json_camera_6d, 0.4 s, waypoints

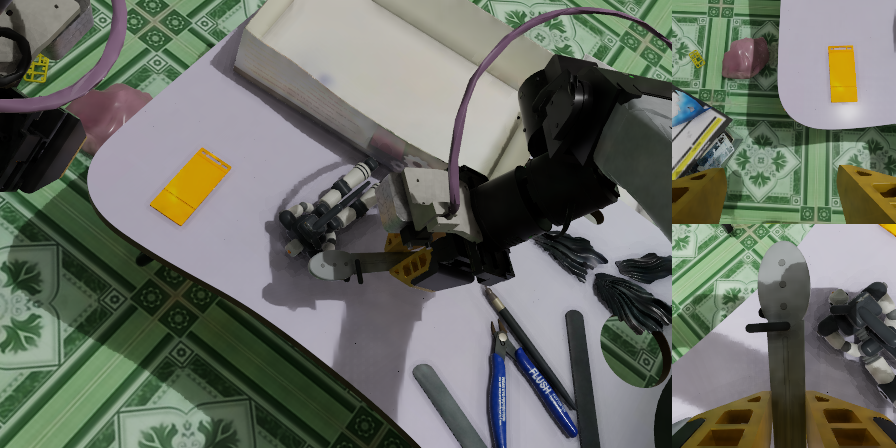R 58 31 694, -76 39 52, -19 -90 39, 16. L -227 -78 565, 8 -3 100, 82 56 -5, 57. Camera 676, 25 -44 -86
{"right": {"position": [0.058, 0.031, 0.694], "rotation": [-0.618, -0.201, -0.760, -0.191, -0.899, 0.393], "gripper": 0.016}, "left": {"position": [-0.227, -0.078, 0.565], "rotation": [0.560, -0.825, -0.069, 0.825, 0.564, -0.046], "gripper": 0.057}}

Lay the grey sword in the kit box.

{"right": {"position": [0.073, 0.020, 0.650], "rotation": [-0.628, -0.217, -0.747, -0.187, -0.890, 0.416], "gripper": 0.001}, "left": {"position": [-0.227, -0.078, 0.565], "rotation": [0.560, -0.825, -0.069, 0.825, 0.564, -0.046], "gripper": 0.058}}
